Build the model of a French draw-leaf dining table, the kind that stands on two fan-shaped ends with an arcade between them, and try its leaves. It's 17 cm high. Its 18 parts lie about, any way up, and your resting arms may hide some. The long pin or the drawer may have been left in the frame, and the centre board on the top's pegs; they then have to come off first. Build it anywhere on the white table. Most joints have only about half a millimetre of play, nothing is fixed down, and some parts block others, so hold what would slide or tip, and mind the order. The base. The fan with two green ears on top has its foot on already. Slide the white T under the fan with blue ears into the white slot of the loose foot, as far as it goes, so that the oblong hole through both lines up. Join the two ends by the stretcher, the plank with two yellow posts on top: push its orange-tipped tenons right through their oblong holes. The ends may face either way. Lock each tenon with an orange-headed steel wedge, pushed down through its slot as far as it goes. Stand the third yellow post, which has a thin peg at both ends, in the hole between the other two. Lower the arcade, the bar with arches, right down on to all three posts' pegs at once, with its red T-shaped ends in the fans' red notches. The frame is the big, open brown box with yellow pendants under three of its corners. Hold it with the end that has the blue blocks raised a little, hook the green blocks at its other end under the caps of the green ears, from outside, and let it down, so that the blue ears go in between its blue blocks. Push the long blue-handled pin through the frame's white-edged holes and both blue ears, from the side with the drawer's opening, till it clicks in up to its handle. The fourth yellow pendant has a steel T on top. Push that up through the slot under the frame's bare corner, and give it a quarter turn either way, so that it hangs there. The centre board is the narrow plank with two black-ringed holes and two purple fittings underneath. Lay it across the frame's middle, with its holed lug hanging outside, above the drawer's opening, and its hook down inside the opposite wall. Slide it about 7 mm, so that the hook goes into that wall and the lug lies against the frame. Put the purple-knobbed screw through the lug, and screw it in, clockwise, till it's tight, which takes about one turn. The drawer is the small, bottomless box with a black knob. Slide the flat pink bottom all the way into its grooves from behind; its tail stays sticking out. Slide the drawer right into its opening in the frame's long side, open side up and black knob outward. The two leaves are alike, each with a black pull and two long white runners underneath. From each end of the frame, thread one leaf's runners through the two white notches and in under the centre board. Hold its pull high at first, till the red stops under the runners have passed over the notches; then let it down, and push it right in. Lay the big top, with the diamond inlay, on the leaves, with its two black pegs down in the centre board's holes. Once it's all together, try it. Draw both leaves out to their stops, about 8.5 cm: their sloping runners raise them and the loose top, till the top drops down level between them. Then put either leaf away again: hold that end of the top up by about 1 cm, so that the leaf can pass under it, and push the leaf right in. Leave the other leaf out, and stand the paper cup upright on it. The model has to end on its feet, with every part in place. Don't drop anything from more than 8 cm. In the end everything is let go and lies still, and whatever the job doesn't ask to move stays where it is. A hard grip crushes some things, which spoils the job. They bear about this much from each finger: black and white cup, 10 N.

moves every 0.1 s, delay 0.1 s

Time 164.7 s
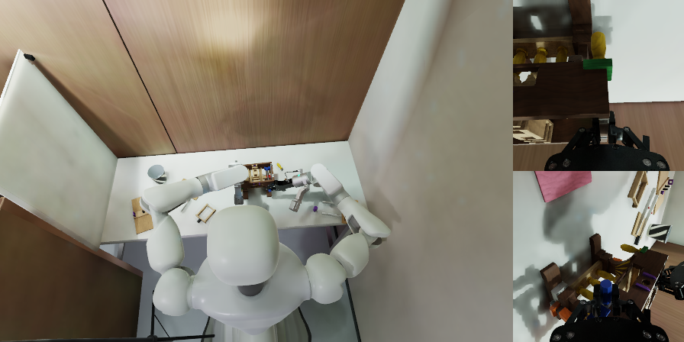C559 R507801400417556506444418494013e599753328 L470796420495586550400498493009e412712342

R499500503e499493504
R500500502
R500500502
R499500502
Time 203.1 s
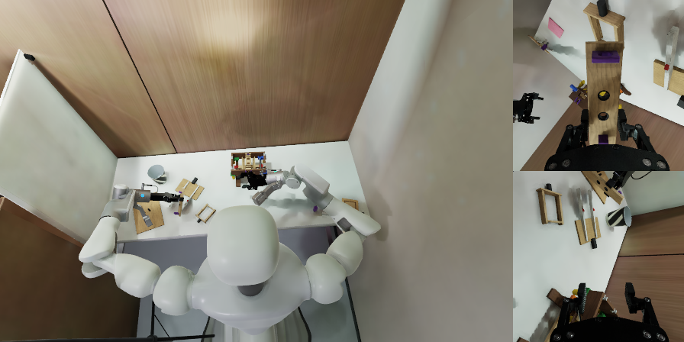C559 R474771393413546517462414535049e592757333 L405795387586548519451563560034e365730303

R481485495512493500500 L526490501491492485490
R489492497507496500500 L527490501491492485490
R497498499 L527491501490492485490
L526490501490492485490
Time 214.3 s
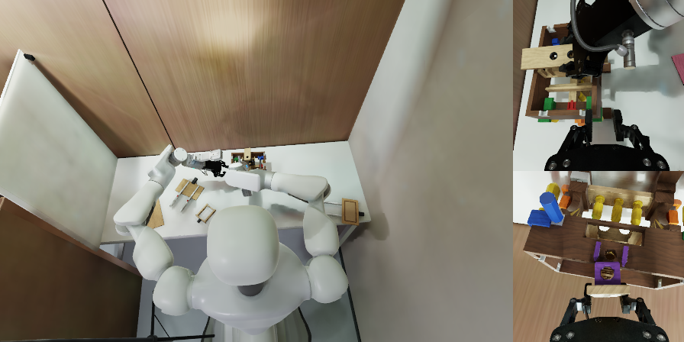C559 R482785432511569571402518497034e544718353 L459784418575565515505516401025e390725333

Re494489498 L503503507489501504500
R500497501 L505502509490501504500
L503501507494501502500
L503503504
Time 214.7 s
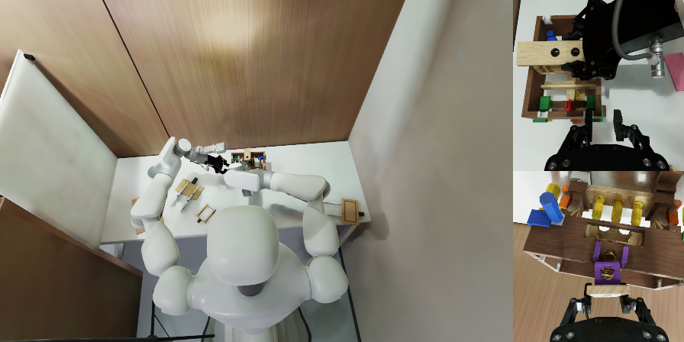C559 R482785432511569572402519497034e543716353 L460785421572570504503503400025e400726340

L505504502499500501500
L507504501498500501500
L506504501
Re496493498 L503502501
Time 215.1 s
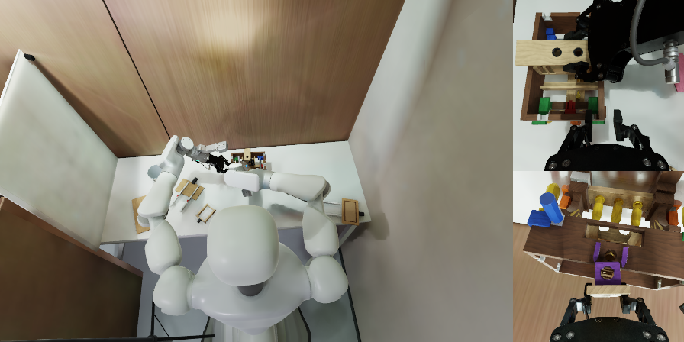C559 R482785432511569571402519497034e543716353 L461786422571571503503500400025e404727342

Re496493498
hold
L502499499
L502499499
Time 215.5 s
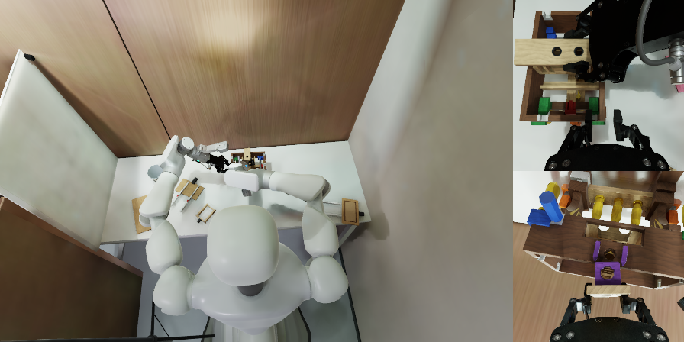C559 R482785432511569572402519497034e542714352 L461787422571571502503500400025e405728342

hold
hold
hold
hold
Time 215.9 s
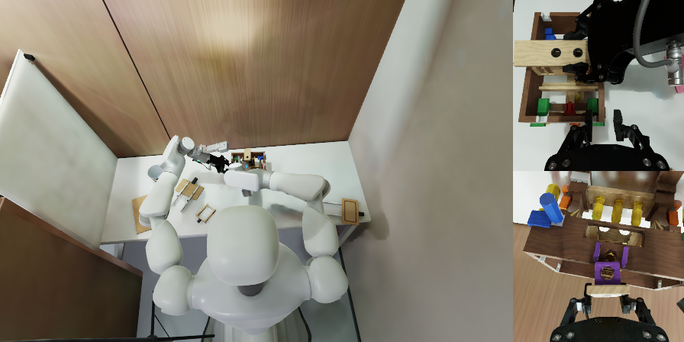C559 R482785432511569571402519497034e542714352 L462787422571571502503500400025e405728342

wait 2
R500503500
R501505500501500499490
R501507500
R500508499
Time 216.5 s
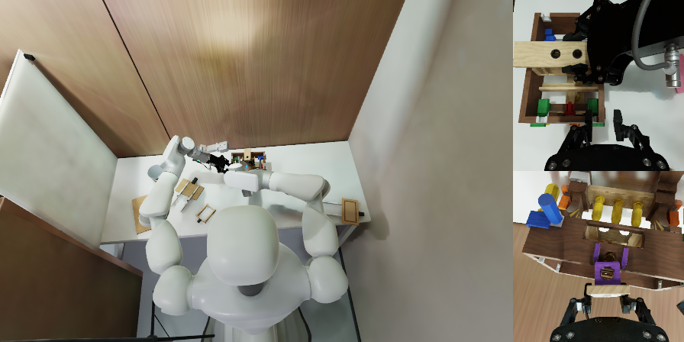C559 R482786432511568572402519497034e542714352 L462787422571571502503500400025e405728342

R499505500
R498503500
R499502501500500502490
R500503500500500505490
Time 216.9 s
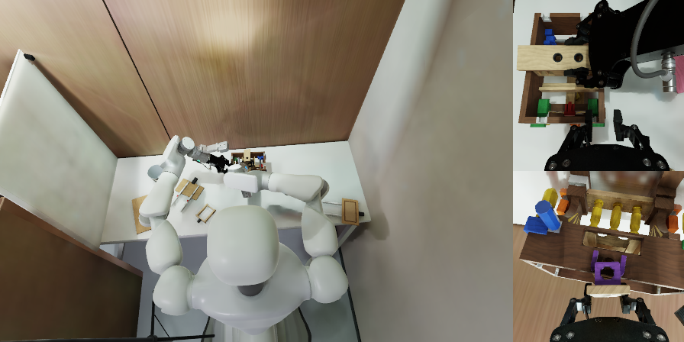C559 R481787432511568572402519497034e542715352 L462787422571571502503500400025e405728342

R501503500500500506490
R501503499500499506490
R501503499500499507490
R501503499499500507490
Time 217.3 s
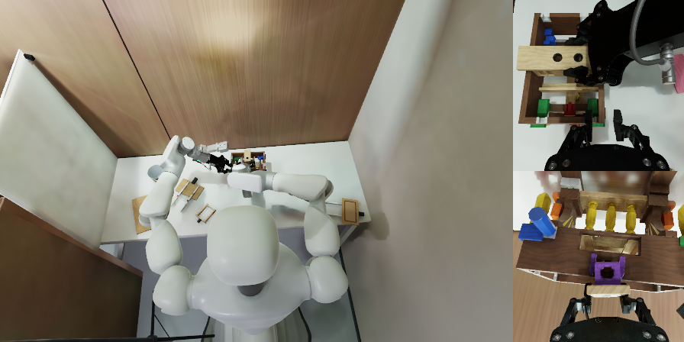C559 R482788432505569572401510497034e546715353 L462787422571571502503500400025e405728342

R501503500499500507490
R501503500500500507490
R501502499500500504490
R501502499
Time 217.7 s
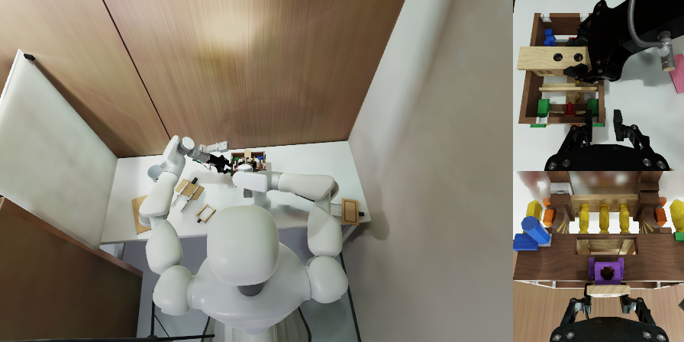C559 R482789432498570572400501497034e551716353 L462787422571571502503500400025e405728342

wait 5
R500502500
R499504500
R499503502
R500501504
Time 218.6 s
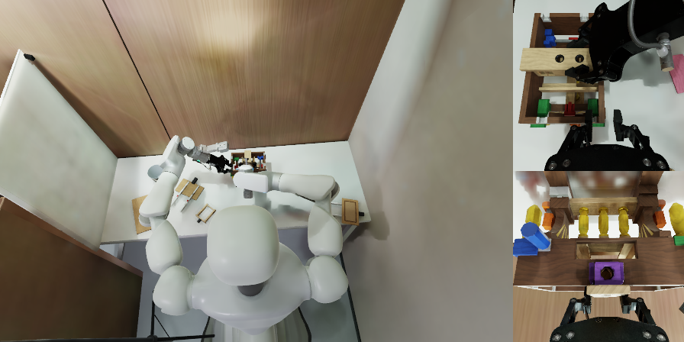C559 R482790432498570572400500497034e551717353 L462787422571571502503500400025e405728342

R500500504
R500500504
R500500504
R500500504
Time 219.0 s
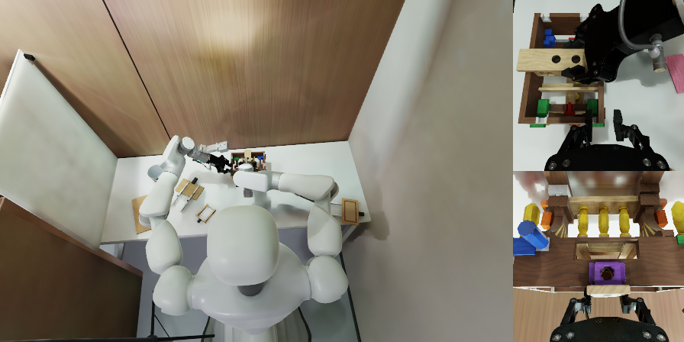C559 R482790433498570572400500497034e550717353 L462787422571571502503500400025e405728342

R500500502
hold
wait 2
R500500501500499500517 L507507501
R500500501500499500517 L514514502
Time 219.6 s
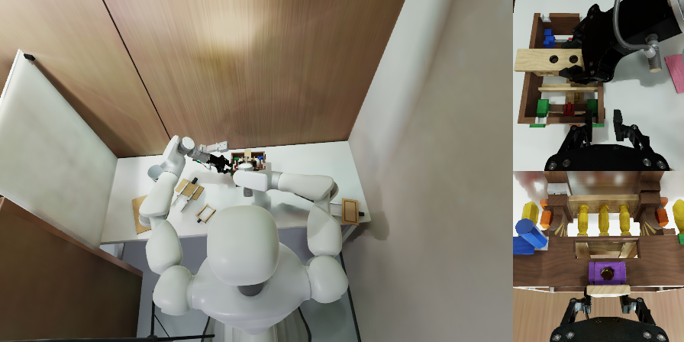C559 R482790434498570572400500497034e550717353 L462787422571571502503500400025e406728342

R500498499500500500514 L515516500
R501497497 L511512499
R500492492 L506507500
R500490490 L505505499
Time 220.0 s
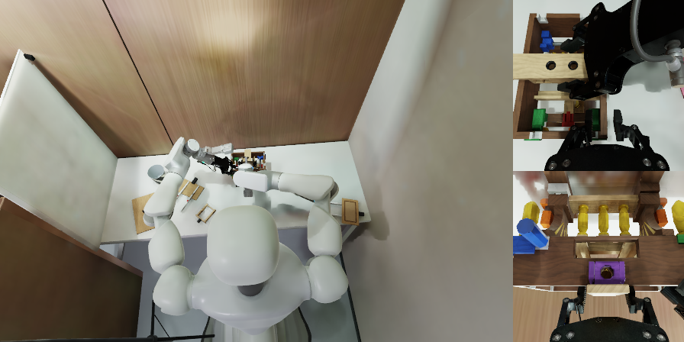C559 R482790433498570572400501496049e551717353 L466791423571571502503500400025e408730343

R500489491 L504504499
R501492493 L503504499
R500493494 L503503499
R500493495 L503503499
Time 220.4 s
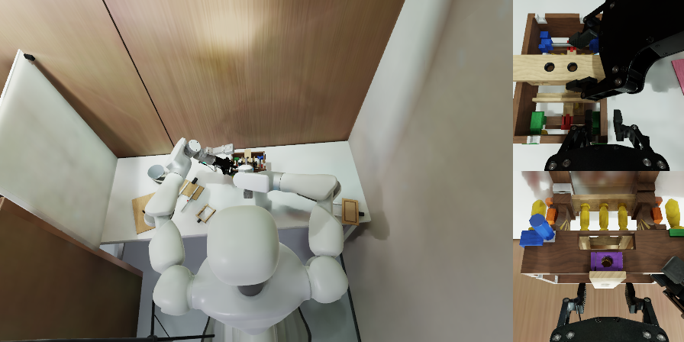C559 R482786430498570572400501496049e552715352 L467792423571571503504500400025e409731344

R500493495 L503503499
R500494496 L502503499
R500497497 L503503499
L504504499
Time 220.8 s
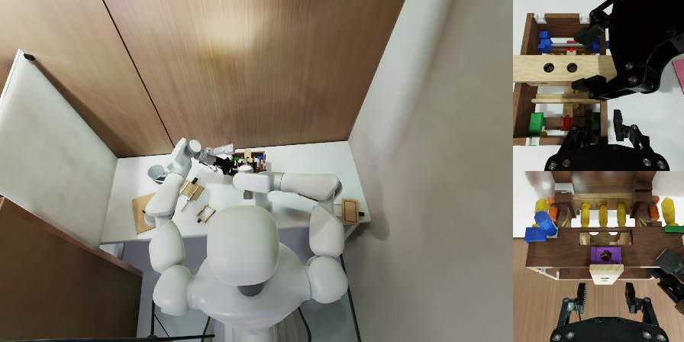C559 R482784428498570572400501496049e553713352 L468793423571571503504500400025e409731344

Re497494499 L503503499
Re497494499 L502502499e504497501
L502502499e504497501
L500502500
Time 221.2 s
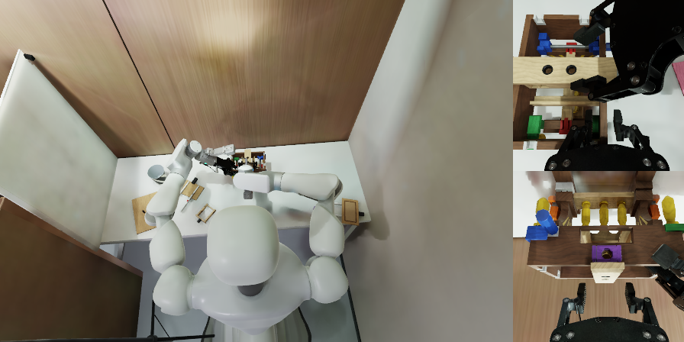C559 R482784428498570572400500496049e553712352 L469793423571570502504500400025e410731344

hold
hold
hold
hold
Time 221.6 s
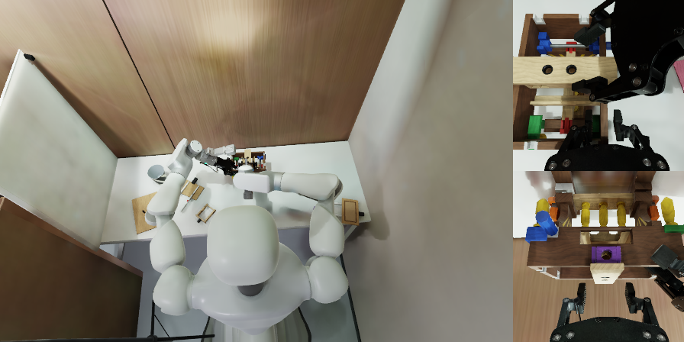C559 R482784428498570572400500496049e553712352 L469793423571571502503500400025e410730344

hold
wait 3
R512495493497501500486
R524489486493501500486 L500500499
R531484485493501500491
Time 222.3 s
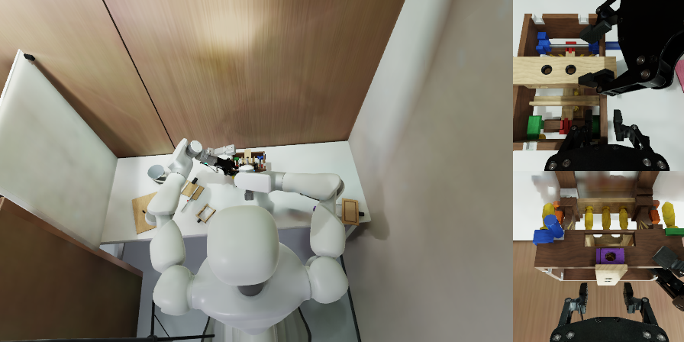C559 R485783425498572569400501496041e556710351 L469794423571571502503500400025e410730344

R521488491496501501500 L499499500
R521493489495501501500 L498499501500499500475
R527496484492500500500e522486488 L499499501500499500475
R533494484492501500500e525485485 L500499500500500500486
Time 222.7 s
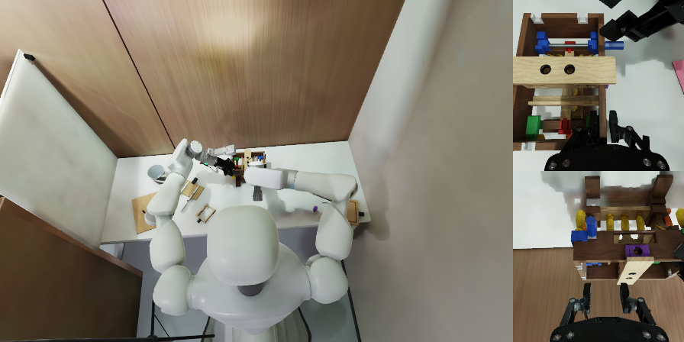C559 R495780420498579562400500497036e566706348 L469794423571571502503500400011e410730344

R523495490495501500500 L500499500500500500493
R522502489495501500500 L500499500500500500493
R528507485493500500500 L500499500500500500493
R533508483492501500500
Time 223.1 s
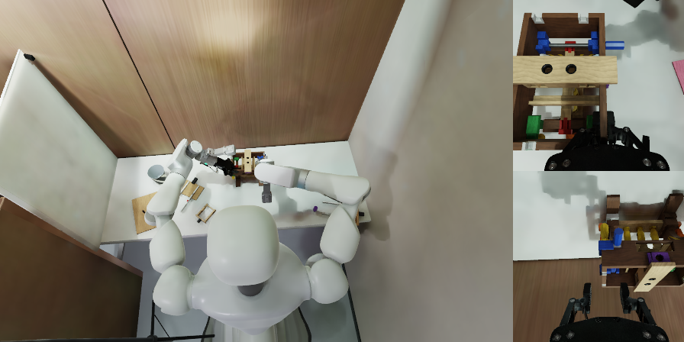C559 R505780414498584554400500497036e574703343 L469794423571571502504500400008e410730344

R522505489495501500500e514495490
R522506489495501500500e513494490
R527508485493501500500
R532509483492501500500
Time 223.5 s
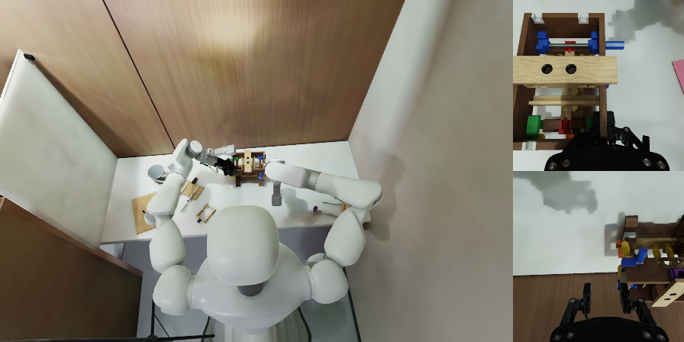C559 R516783409499589546400500498036e581702339 L469794423571571502504500400008e410730344

R522506489495500500500 Le504497501
R522506489495501500500 Le505496501
R527508484492501500500
R532509483491501500500
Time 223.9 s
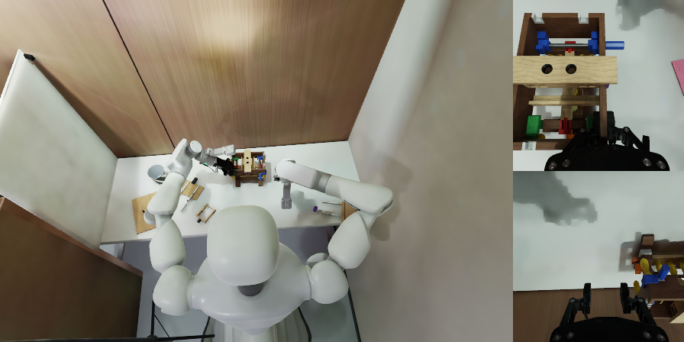C559 R526786403499593537400500498036e588703335 L468794422571571502504499400008e410729344

R522506490495501500500
R522507489495501500500
R528509484493501500500
R533510483492502500500
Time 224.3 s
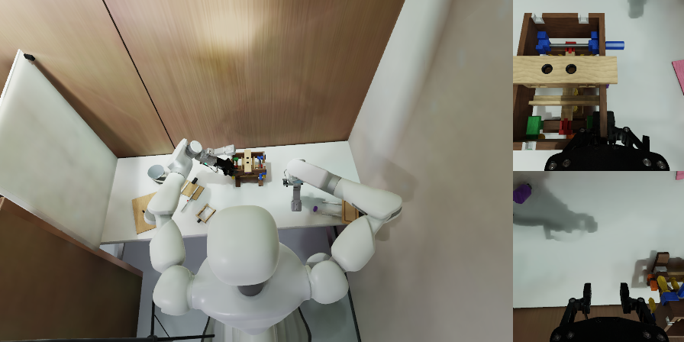C559 R536789398500596527400500498036e595705331 L468794422571571502504499400008e410729344

R521506488495501500500
R520509489495501500500
R525514486493500500500
R530518484492501500500
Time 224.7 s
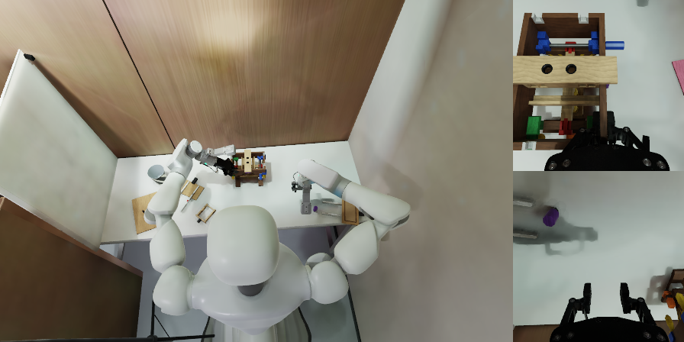C559 R546793392500598518400500499036e600708326 L469794422571571502504500400008e410729344

R521513490495501500500
R519516491496501500500e510515493
R521520488495501500500e511518492
R522522487494501500500
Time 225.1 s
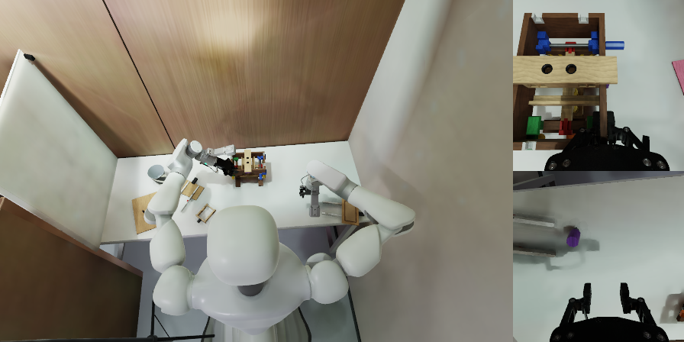C559 R553798388500599512400500499036e604712323 L469794422571571502504500400008e410729344

R518517491495500500500
R511510495
R509509496
R509510495498501500500
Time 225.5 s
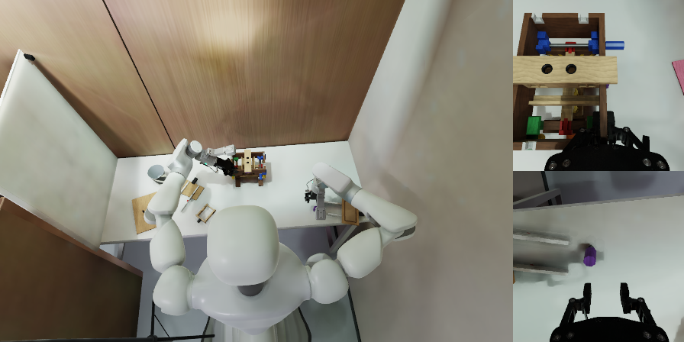C559 R561805384500600505400500500036e606716321 L469794422571571502504500400008e410729344

R509510493497501500500
R508508495
R507507497498500500500 Le505497501
R507507497 Le505497501
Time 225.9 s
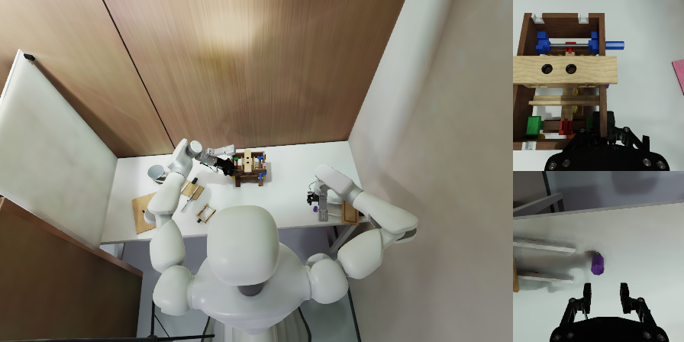C559 R564808383500600503400500500036e607717320 L469794422571570502504499400008e410729344

R506507497e503509498
R506507496498500500500e503509498
R505506497
R504503499
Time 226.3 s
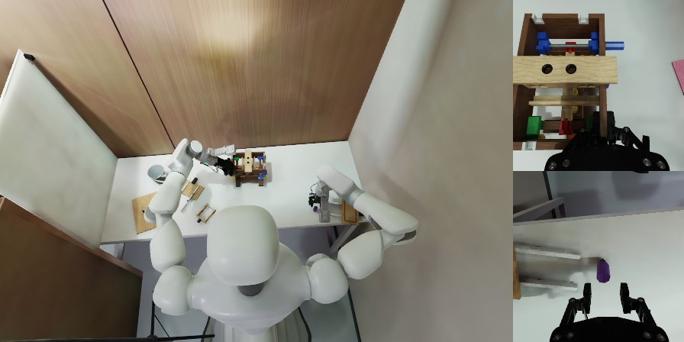C559 R565810382500600500400500500036e608720320 L469794422571571502503500400008e411728344

R502501499
hold
hold
hold
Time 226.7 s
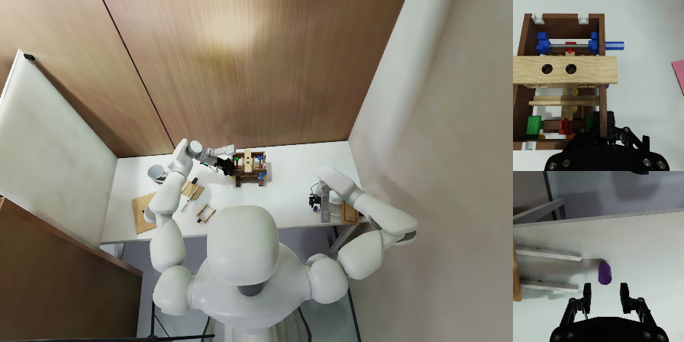C559 R566811381500600500400500500036e608720320 L469794422571570502504500400008e411728344

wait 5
R500509501500509500500
R499517501500517500500
R499519498499513500500
R500516498499507500500
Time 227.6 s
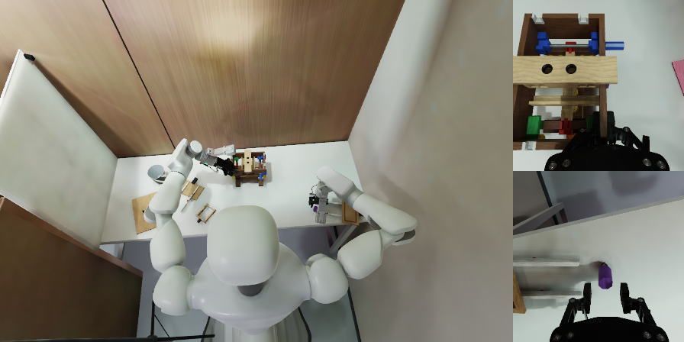C559 R566815382500600501401500515036e608721321 L469794422571571502504500400008e411728344

R499514499
R500513500
R500509500
R500506500e501507500
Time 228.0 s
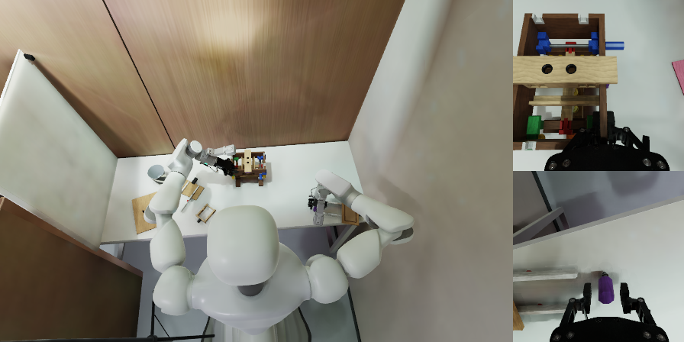C559 R566820382500600500402500519036e607722322 L469794422571571502504500400008e411728344

R499503500500500500464e501506500
R500501500500500500464
R500500500500500500477
R500500500500500500483
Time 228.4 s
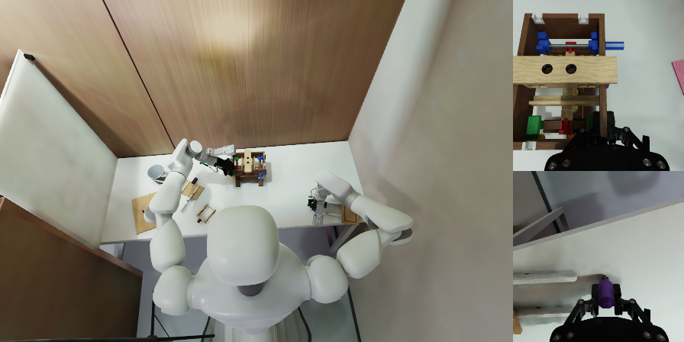C559 R566821381500600500402500519017e607724322 L469794422571571502504500400008e411728344

R500500500500500500483
R500500500500500500483
R500496500
R500492500
R499483501
R499476501
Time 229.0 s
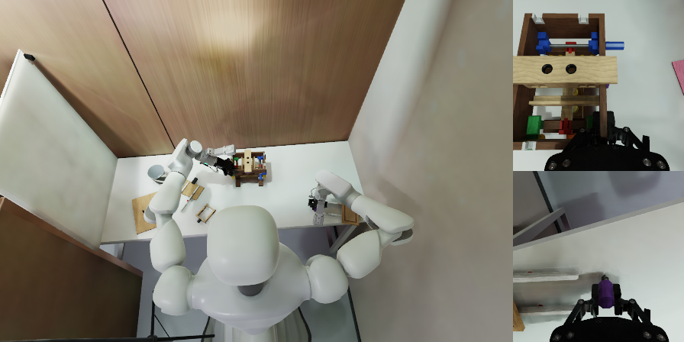C559 R566819381500600499402500519017e608723322 L469794422571571502504500400008e411728344

R499472502
R499473502
R499484502
R499494502
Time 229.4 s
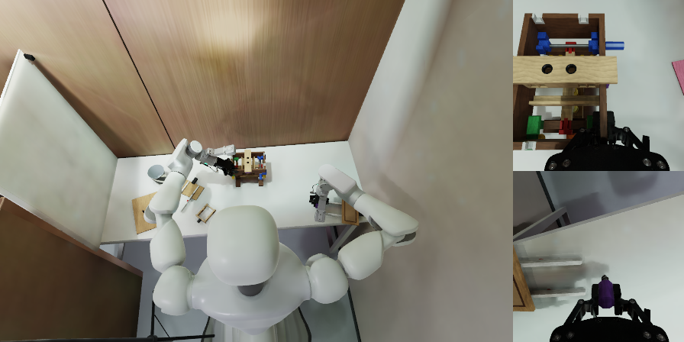C559 R566810381500600500402500519017e609721319 L469794422571571502504500400008e411728344

hold
hold
R487497504506504504490
R474495508511509509490
R469494509513510511490
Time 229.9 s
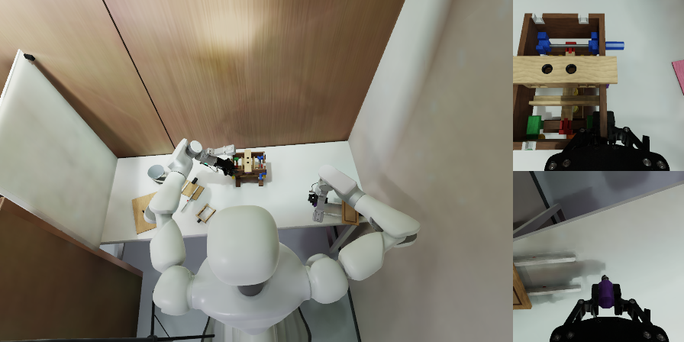C559 R564809382498600503402498522017e609721318 L469794422571571502504500400008e411728344

R470494510513510510490
R470495508513509510490
R470496508513509510490
R470496507513510511490
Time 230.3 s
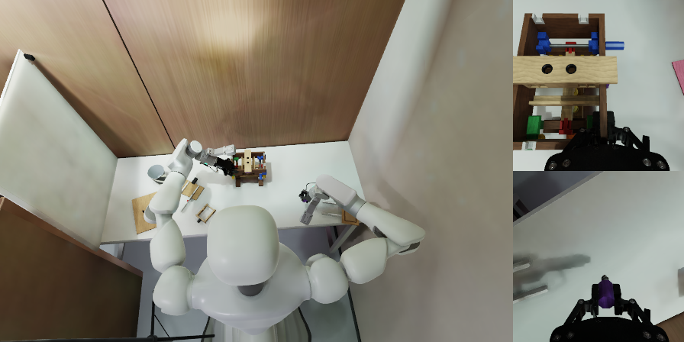C559 R550806387483595526410474535017e613724313 L469794422571571502504500400008e411728344

R469496507513509511490
R470496507512509510490
R470496507512509510490
R469496507513509510490
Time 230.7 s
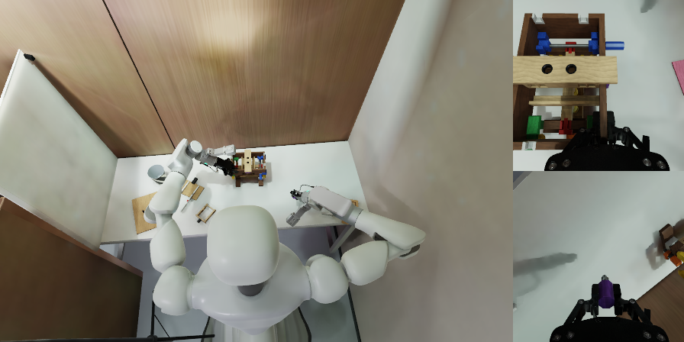C559 R539804390475586545421455541017e614727311 L469794422571571502504500400008e411728344

R468496506512509510490
R468497505512508510490
R468497506512508510490
R468498506512509510490
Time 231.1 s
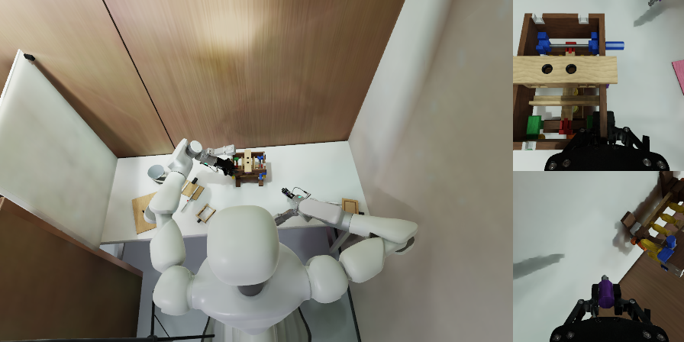C559 R526801395471569567438433541017e611729317 L469794422571571502504500400008e411728344

R467497506512509510490
R466498504512508510490e479527529
R466498504512508510490e476535528
R467499505511509510490
